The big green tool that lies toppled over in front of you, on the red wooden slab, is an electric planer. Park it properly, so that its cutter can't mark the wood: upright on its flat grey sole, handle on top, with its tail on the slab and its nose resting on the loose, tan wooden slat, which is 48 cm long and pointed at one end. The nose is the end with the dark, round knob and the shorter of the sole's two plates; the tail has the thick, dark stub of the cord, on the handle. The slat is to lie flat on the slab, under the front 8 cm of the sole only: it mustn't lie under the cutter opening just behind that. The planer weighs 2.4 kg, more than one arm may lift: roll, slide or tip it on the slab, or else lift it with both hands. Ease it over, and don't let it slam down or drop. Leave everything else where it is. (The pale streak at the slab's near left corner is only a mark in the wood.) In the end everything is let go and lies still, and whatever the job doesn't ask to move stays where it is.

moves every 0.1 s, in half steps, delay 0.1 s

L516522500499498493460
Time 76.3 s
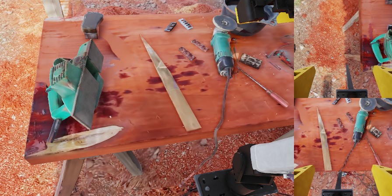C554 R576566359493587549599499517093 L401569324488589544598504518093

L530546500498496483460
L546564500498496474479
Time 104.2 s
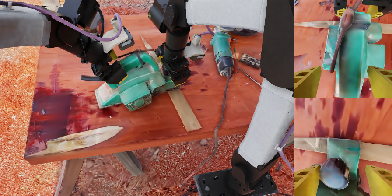C554 R537626367510598515543509410072 L497616360560574530544502410073

R480398498508478502500 L447428412475514512500
R480406498510476503500 L463434416475516512500
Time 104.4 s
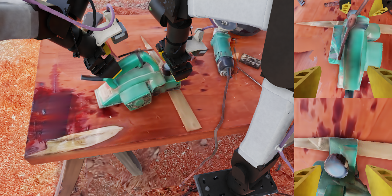C554 R537620367511598514541509409072 L493607361560573534546504411073

R478424502510476503500 L473468411467518514500
R477432505510476503500 L477496412461518518500
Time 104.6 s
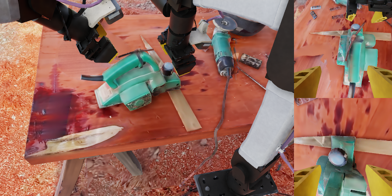C554 R538613366511598514540509409072 L491595362561569539547508412073

R475450509510474503500 L476526410458518518500
R475466513512472504500 L479546409458518518500
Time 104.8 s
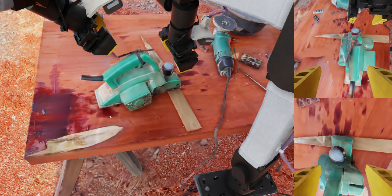C554 R538609365511598514539508408072 L491590362561569539547509412073

R474480515512472504500 L482564408456518517500
R472482519513472505500 L485562410459518517500
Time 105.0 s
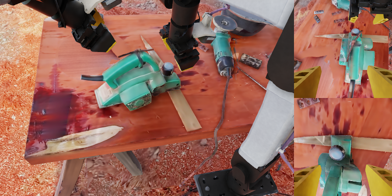C554 R538608364512599513539507408072 L490589362560569539547509412073

R471482521515472506500 L488560414460518515500
R470482522515472506500 L487558415462518516500
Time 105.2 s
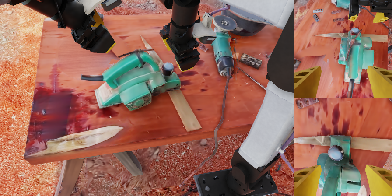C554 R538608364512599512539507408072 L490589362560570538546508412073

R471484523515474506500 L487556418463516514500
R477488526513476505500 L487552423464514512500
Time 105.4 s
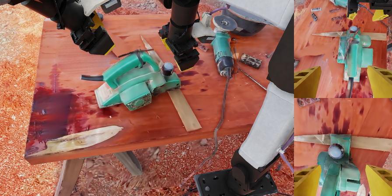C554 R537607363511598513541508409072 L490590360560571536544508411073

R481492526512480504500 L487548432467510511500
R486494522508484502500 L487544441468506512500
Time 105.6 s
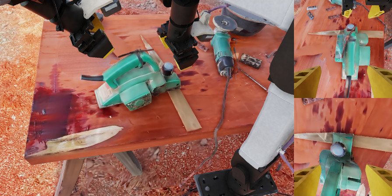C554 R536606364510598516544510411072 L490591358561573532541506409073

R491496516506488501500 L485536451472502510500
R495498509504492500500 L487528461477500508500
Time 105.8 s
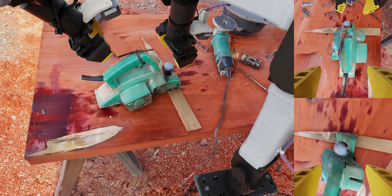C554 R535606366508598518547512413072 L489593356560575528540503408073

R498500504 L489524469480500507500
L492516477485498506500
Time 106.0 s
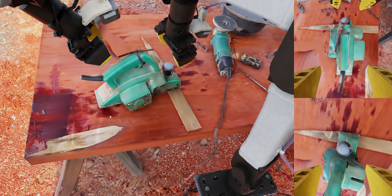C554 R535605367507598520549514414072 L489595354559577525539500408073

R502502496 L494510485491498504500
R502502496 L498506492
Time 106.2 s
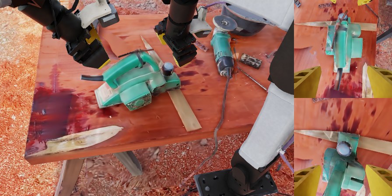C554 R535605367508598520550514414072 L488596352558578522539497408073

R502502496 L499502497
R502502496
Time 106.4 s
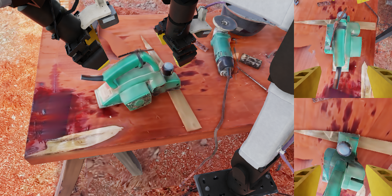C554 R535605367508598520550514414072 L488596351558579521539496408073

hold
hold
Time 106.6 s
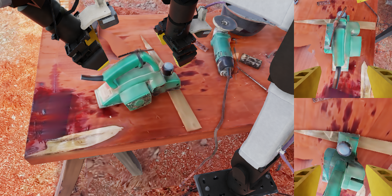C554 R535605367508598520550514414072 L488596351558579521539496408073

hold
hold
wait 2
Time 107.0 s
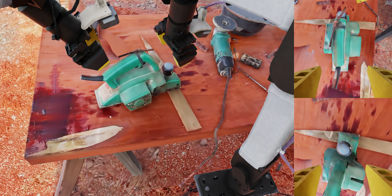C554 R535605367508598520550514414072 L488596351558579521540496408073

hold
hold
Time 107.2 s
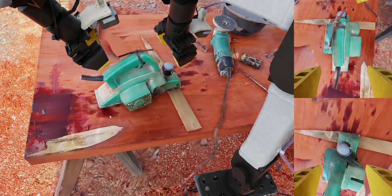C554 R535605367508598520550514414072 L488596351558579521540495408073

hold
hold
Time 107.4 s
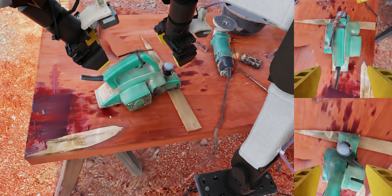C554 R535605367508598520550514414072 L488596351557579521540496408073

hold
hold
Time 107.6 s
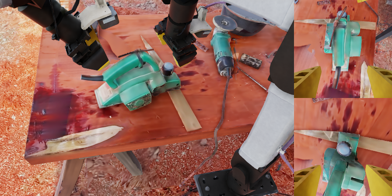C554 R535605367508598520550514414072 L488596351557579521540496408073

done
